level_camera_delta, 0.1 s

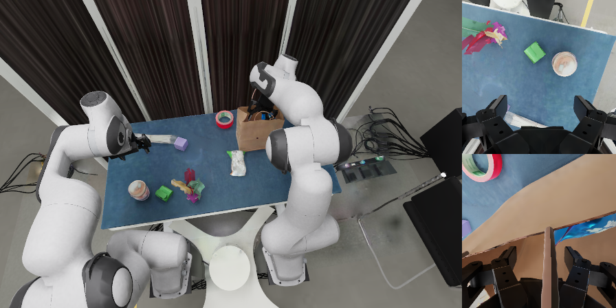R 109 985 703, -34 90 -28, 91 24 -32, 61. L -385 852 454, 0 100 0, -94 0 -33, 84. Camera 1202, -1 88 47, 100 2 0

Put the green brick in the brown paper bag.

R500500502500500501501 L500500500500500500499
